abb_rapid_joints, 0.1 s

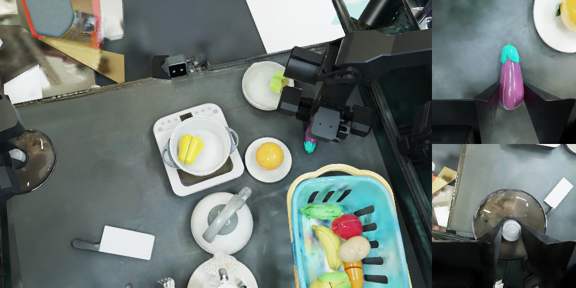R joints 36 69 69 -80 7 33, -139 -299 188, -4 22 -98, 97 22 1, 23. L joints -23 86 43 -48 -12 -93, -99 265 18, 18 -10 -98, -55 -84 -1, 27. Camera 119 -29 781, -30 9 -95, 27 96 1
T_ROB_R: MoveAbsJ [36.0,68.9,69.4,-80.1,7.3,32.7], vmax, fine, tool0;
T_ROB_R: g_MoveTo 23.2;
T_ROB_L: MoveAbsJ [-23.5,85.7,42.8,-48.0,-11.6,-92.7], vmax, fine, tool0;
T_ROB_L: g_MoveTo 27.4;

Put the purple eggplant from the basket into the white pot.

T_ROB_R: g_MoveTo 16.8;
T_ROB_L: MoveAbsJ [-23.6,84.7,44.3,-50.4,-11.7,-92.7], vmax, fine, tool0;
T_ROB_L: g_MoveTo 23.5;
